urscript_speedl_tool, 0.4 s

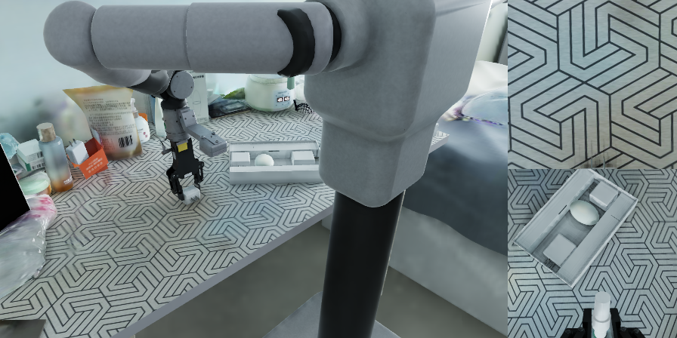R 185 378 1162, -44 83 -35, -63 0 78, 16. L -154 583 849, 7 99 -8, -75 1 -66, 42. Camera 613, 0 52 85, 100 0 0

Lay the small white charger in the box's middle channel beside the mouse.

speedl(in_tool([0.000, 0.000, 0.000, 0.00, 0.00, 0.00]), a=5) # right
rq_move(251) # right
speedl(in_tool([0.028, -0.166, -0.095, 0.07, -0.01, -0.77]), a=5) # left
rq_move(155) # left
